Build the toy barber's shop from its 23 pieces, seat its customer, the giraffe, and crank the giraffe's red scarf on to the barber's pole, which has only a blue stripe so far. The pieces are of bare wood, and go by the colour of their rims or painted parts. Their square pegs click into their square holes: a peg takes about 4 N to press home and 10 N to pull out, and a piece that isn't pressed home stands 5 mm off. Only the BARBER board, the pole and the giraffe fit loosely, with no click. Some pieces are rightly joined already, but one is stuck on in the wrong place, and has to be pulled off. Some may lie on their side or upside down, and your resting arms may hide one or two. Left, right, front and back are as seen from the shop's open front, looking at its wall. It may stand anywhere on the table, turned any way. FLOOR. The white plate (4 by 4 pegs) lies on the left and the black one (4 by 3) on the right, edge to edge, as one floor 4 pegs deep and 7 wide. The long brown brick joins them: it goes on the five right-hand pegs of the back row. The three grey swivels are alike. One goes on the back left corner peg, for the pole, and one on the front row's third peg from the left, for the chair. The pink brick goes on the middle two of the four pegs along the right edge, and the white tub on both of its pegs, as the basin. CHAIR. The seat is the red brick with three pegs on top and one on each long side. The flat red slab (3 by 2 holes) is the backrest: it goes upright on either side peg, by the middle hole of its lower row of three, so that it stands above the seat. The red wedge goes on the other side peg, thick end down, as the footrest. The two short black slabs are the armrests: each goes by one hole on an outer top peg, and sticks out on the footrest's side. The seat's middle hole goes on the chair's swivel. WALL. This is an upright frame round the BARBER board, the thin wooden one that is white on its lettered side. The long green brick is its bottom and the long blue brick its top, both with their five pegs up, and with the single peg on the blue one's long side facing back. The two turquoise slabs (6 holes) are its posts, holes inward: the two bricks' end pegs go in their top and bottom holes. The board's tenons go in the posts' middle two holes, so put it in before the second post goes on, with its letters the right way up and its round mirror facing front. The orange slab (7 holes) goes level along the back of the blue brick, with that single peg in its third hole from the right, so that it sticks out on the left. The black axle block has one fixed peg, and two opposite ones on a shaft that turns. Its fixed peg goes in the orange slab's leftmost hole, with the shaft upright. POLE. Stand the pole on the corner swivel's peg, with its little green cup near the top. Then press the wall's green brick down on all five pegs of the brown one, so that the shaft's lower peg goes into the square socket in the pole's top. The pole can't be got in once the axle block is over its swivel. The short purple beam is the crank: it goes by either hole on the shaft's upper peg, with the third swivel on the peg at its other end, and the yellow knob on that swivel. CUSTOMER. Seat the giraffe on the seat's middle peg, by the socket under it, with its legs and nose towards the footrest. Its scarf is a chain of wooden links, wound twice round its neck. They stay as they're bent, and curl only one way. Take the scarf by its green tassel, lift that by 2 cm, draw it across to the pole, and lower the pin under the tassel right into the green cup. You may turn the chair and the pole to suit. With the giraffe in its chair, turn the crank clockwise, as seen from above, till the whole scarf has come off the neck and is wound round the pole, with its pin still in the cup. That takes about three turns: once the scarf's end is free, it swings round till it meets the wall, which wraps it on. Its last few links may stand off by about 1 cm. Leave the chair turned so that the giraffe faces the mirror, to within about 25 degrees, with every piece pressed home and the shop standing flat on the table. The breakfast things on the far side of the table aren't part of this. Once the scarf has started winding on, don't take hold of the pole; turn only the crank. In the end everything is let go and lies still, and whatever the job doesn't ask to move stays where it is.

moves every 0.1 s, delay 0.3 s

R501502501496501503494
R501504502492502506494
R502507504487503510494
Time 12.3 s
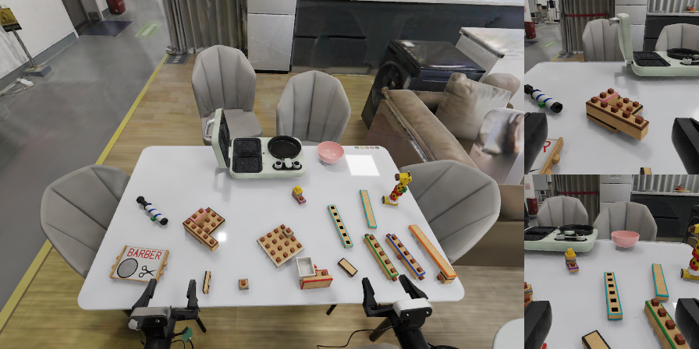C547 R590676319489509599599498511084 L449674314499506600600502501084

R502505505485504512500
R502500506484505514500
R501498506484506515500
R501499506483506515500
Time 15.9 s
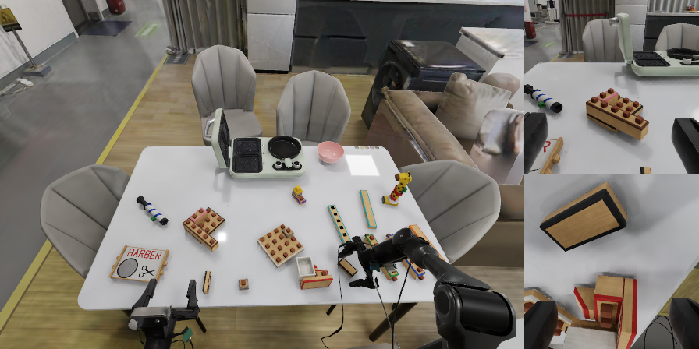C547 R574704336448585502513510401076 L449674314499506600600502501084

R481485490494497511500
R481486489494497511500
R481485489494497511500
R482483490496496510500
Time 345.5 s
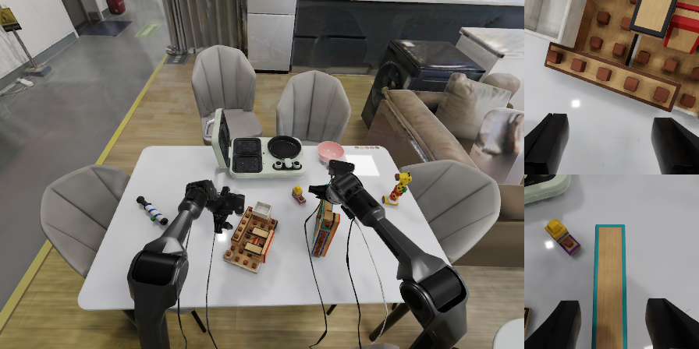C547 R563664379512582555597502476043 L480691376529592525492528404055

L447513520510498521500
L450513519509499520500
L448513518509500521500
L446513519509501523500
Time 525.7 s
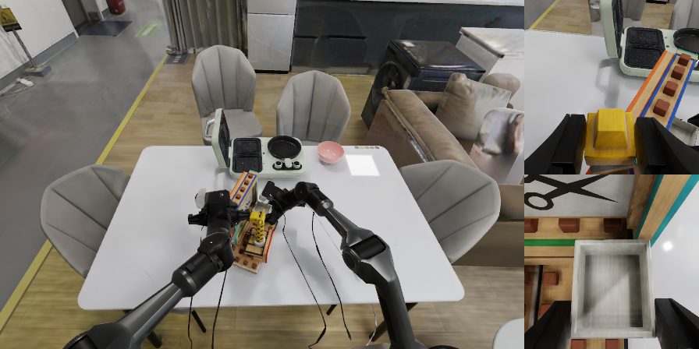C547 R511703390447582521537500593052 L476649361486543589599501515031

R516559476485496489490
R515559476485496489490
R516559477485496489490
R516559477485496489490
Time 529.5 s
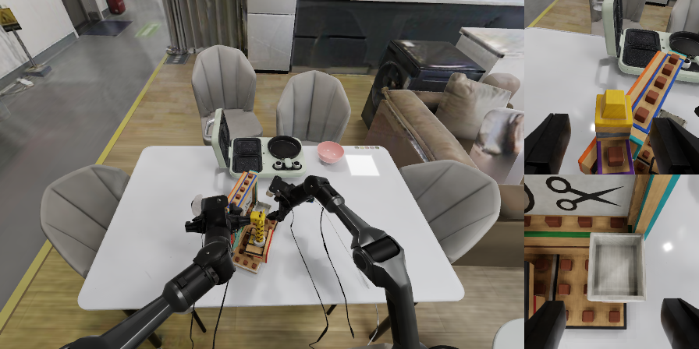C547 R517693387446582520535500594064 L477644353486543589599497516053

L501503500
L501502501
L500502501
hold
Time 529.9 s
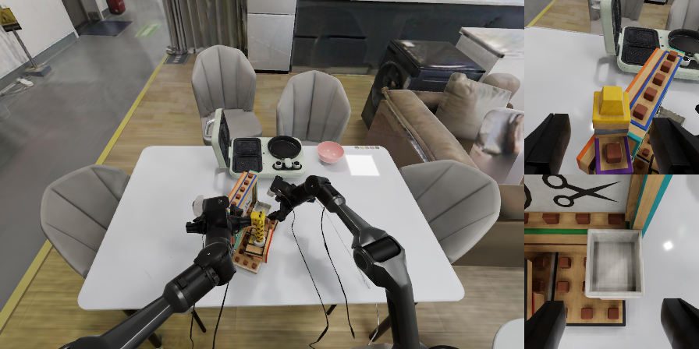C547 R518693387446582520535500593064 L478645352487543589599498515053

hold
hold
hold
hold
hold
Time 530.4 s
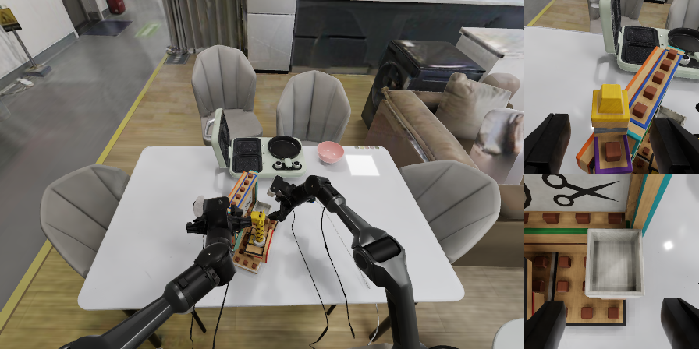C547 R518693387446582520535500593064 L478645352487544589599498515053

hold
R503491491500500500487
R506481483501499501487
R505472471502498504481
R503468463503497506487
R496480461504497508481
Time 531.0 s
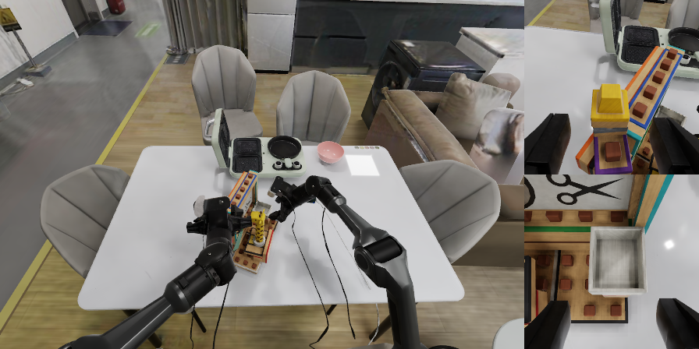C547 R519691384446582519536501593052 L478645352487544589599499515053

R490492461504497510487
R488502469503497508494
R486512470503498507486
R487519469502499507487
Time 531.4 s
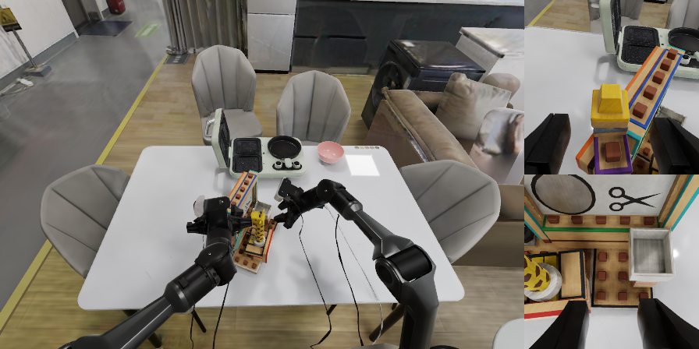C547 R521682373440578520534502594029 L478645352487544589599499515053

R488523469502500506494
R494527470501501504487
R499527473501502501487
R501527476501502500500
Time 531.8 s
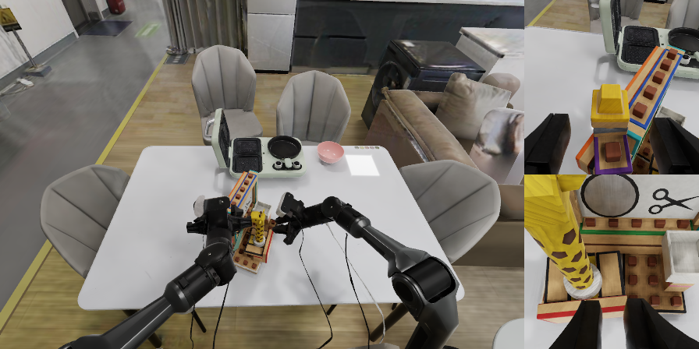C547 R518685360433571521533503594014 L478645352487544589599499515053

R501525480500502499500
R501522483
R502520485498500498500
R502519487498499497500
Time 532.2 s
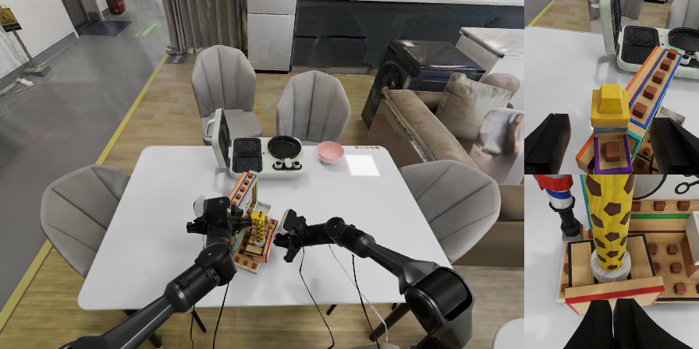C547 R519690352432569527537501593000 L478645352487544589599499515053

R500518488498498497500
R500518489498498497500
R499518489498498497500
R499518489497498498500
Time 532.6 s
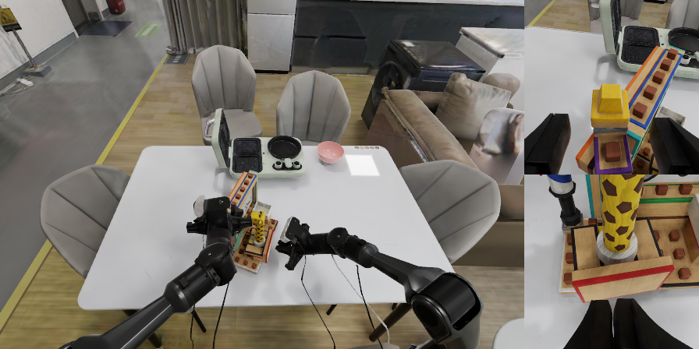C547 R521693349434569530541500591000 L478645352487544589599499515053

R499518488497497498500
R498516490497497498500
R497514492497496498500
R496512493497496498500
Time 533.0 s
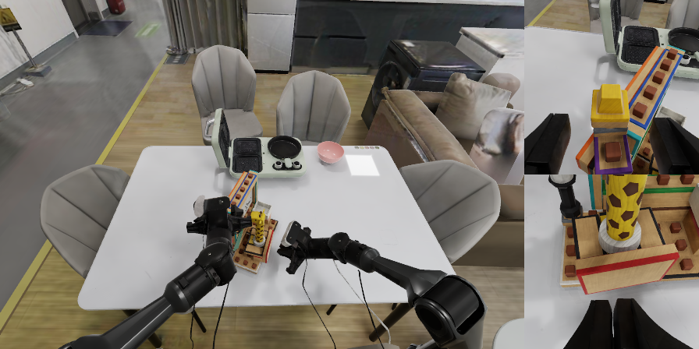C547 R523695347435569531543499590000 L478645352487544589599499515053

R496512493497496498500
R496513493497496498500
R496513493497496498500
R496513494497496498500
R497511495497497498500
R498507496498497499500
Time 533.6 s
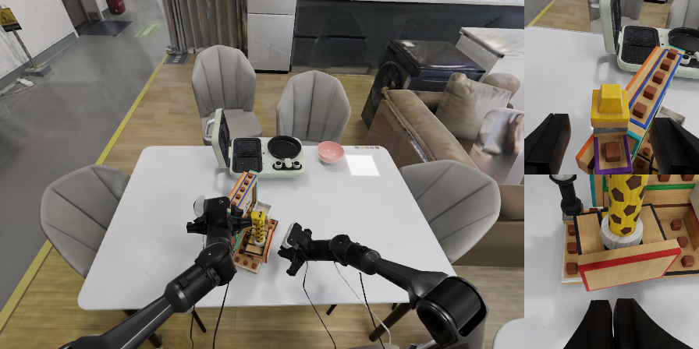C547 R523695346435569531543499590000 L478645352487544589599499515053

R499503498
hold
hold
hold
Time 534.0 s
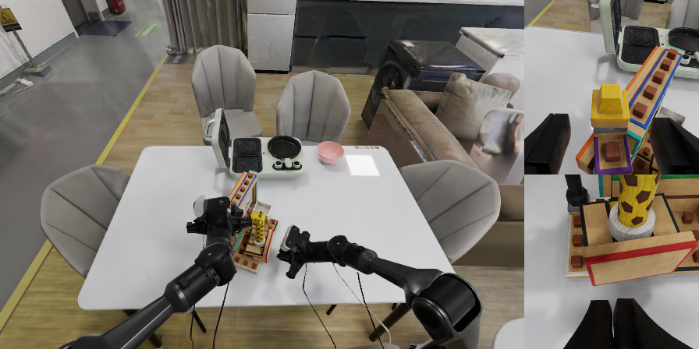C547 R522698345435571528540501592000 L478645352487544589599499515053

hold
R496503501
R492507502
R487509505
R484509507
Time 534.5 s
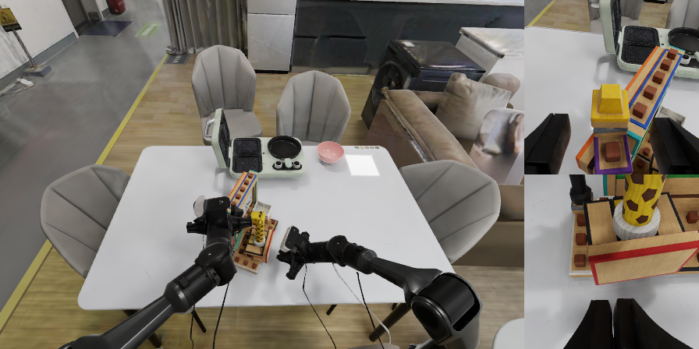C547 R522699344435571527539501592000 L478645352487544589599499515053

R483505508
R484502506
R489499505
R490497503
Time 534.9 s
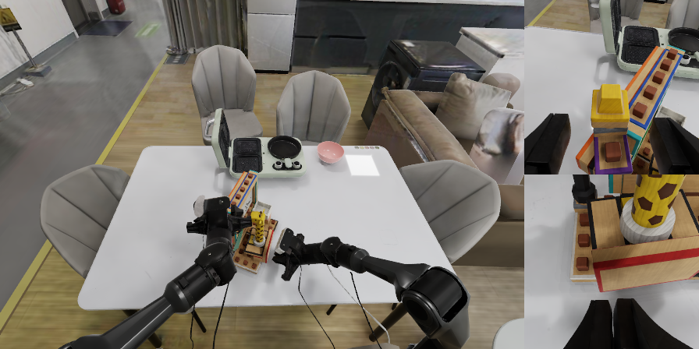C547 R518702345435572526538501593000 L478645352487544589599499515053

R491496501
R491496501501503501500
R493496501
R493495501
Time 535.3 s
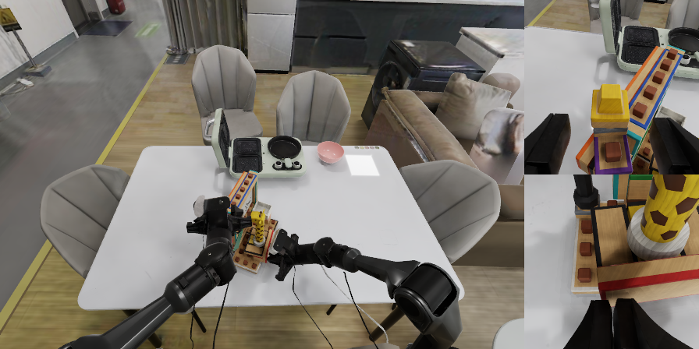C547 R514704345435572526538501593000 L478645352487544589599499515053

R493495500
R493495500
R496495501
R498495503
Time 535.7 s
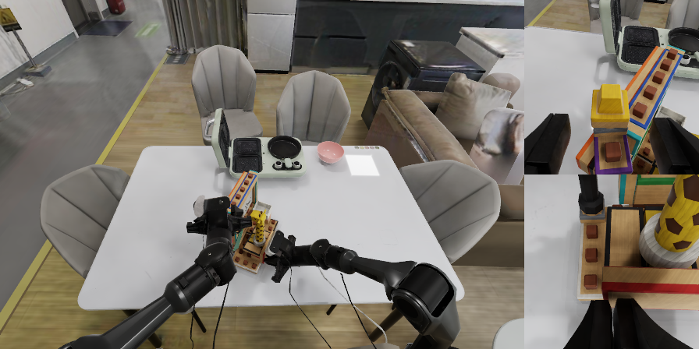C547 R512704344436572526538501592000 L478645352487544589599499515053

R499495503
R500495504
R500495504
R500495504
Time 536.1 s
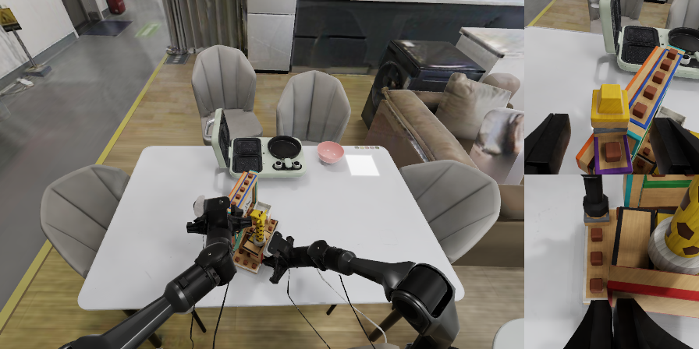C547 R510704343436572526539501592000 L478645352487544589599499515053

R500495503
R500496503
R500497502
R500497501
R500497501
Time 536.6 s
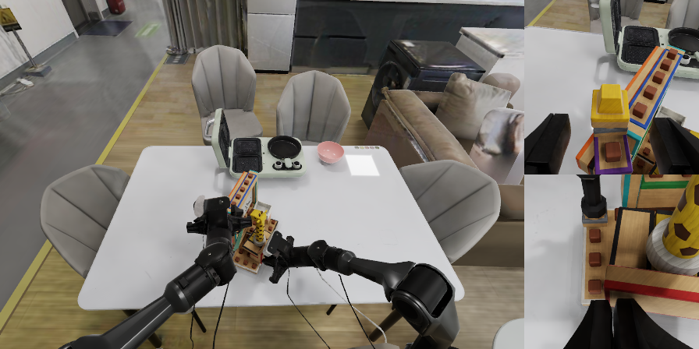C547 R510704343436572527539501592000 L478645352487544589599499515053

R500497501
R500497500
R500498500
hold
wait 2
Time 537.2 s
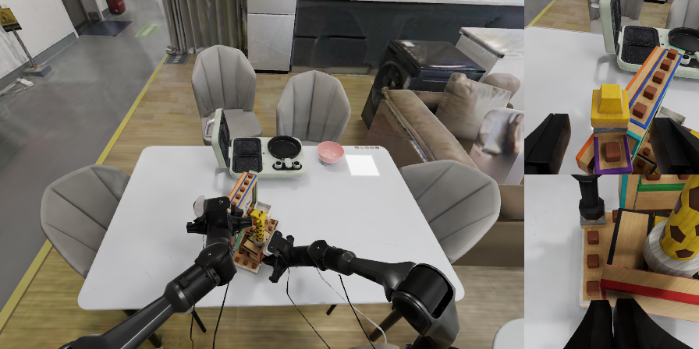C547 R510703344436571528540500592000 L478645352487544589599499515053

R504498497
R507497495
R509497492
R509502492
R509504493
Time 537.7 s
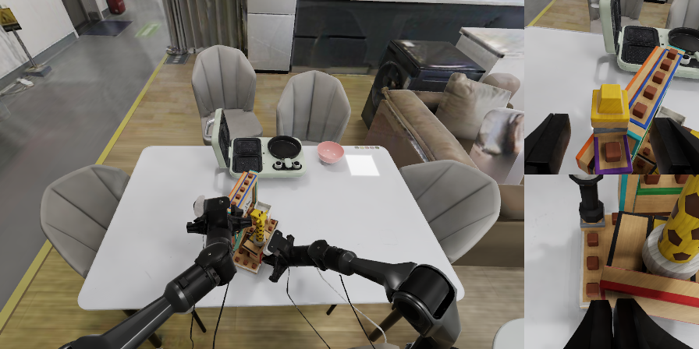C547 R510702344435571529540500592000 L478645352487544589599499515053

R510504493
R510504492
R510504491
R509505491498498499500
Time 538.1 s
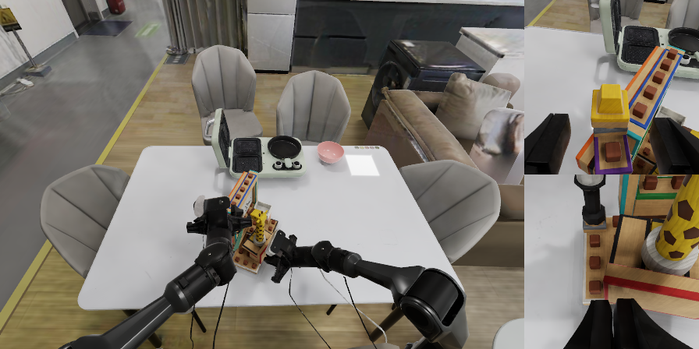C547 R512699343435570530540499591000 L478645352487544589599499515053

R507506493497498499500
R505507494497498498500
R504508495497499498500
R503507495
